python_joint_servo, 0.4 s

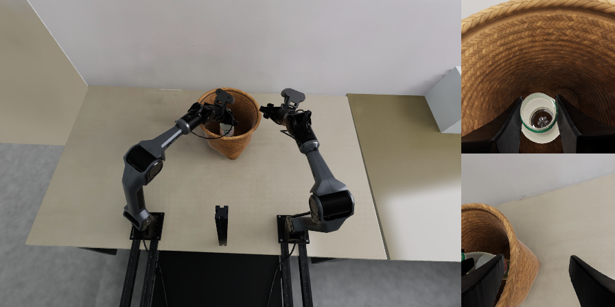R joints 18 83 -71 -2 40 29, 386 -198 294, 69 16 -70, -11 -94 -31, 66. L joints -36 109 -92 1 34 3, 435 -14 211, 57 -41 -71, -59 -81 0, 33. Camera -197 -28 1050, 47 0 -89, 3 -100 2
right.servo_j([0.309, 1.440, -1.248, -0.036, 0.704, 0.507])
right.gripper.move(0.066)
left.servo_j([-0.626, 1.898, -1.610, 0.014, 0.595, 0.053])
left.gripper.move(0.033)

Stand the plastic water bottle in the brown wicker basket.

right.gripper.move(0.065)
left.servo_j([-0.627, 1.898, -1.615, 0.013, 0.606, 0.054])
left.gripper.move(0.070)
